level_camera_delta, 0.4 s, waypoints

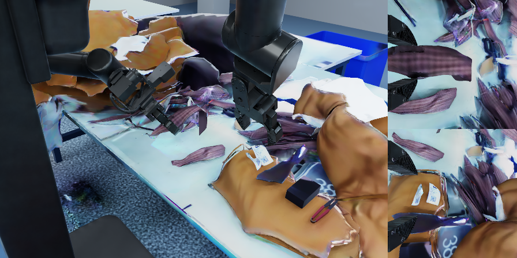R 167 459 758, 20 87 45, 72 18 -67, 72. L -74 566 978, 46 78 42, 57 11 -82, 56. Camera 657, 0 51 86, 100 0 0

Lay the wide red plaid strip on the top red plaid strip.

R500500500500500500501 L505531484501502500459
